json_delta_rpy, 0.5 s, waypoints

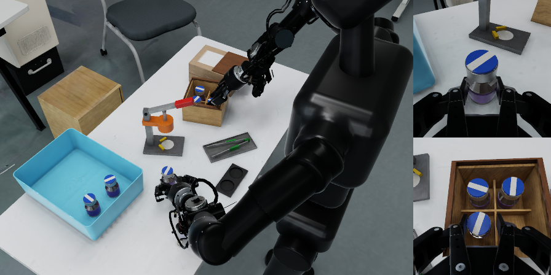R 453 -177 82, 54 22 -81, 30 -95 -6, 46. L 414 170 29, 71 -49 -50, -57 -82 0, 42. Camera -55 756 1068, 33 -58 -75, -86 -50 1

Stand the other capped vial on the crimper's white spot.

{"right": {"position": {"x": -1.8, "y": 0.3, "z": -1.5}, "rotation": {"roll": -0.1, "pitch": 0.4, "yaw": 0.0}}, "left": {"position": {"x": 0.8, "y": -1.2, "z": 0.0}, "rotation": {"roll": -0.1, "pitch": -0.1, "yaw": 0.1}, "grip": 0.00}}
